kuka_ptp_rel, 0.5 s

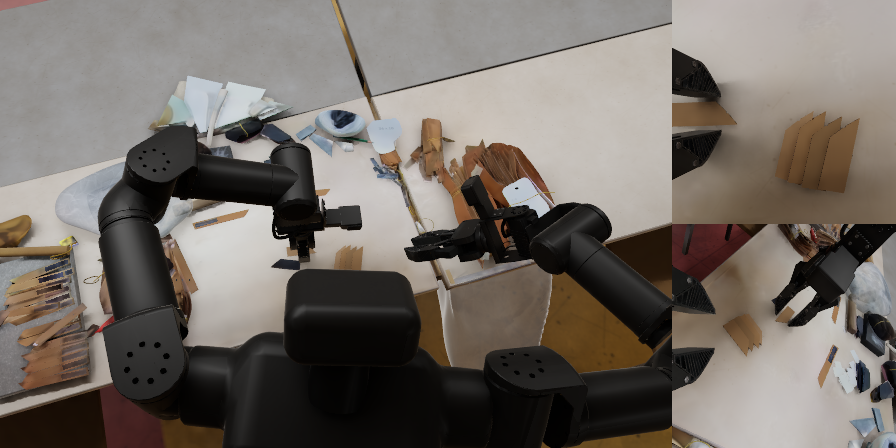R joints -45 -73 66 -114 -73 39 32, 345 -141 122, 0 76 -66, 76 -42 -49, 33. L joints -86 25 -114 -102 83 66 6, 349 101 13, 0 0 -100, -98 -22 0, 33. Camera -45 8 1295, 34 2 -94, 10 -99 2

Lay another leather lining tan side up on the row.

R: GRIP(34.0)
L: PTP_REL {A1 -0.09, A2 -0.43, A3 0.16, A4 0.20, A5 0.72, A6 0.60, A7 0.71}
L: GRIP(14.1)
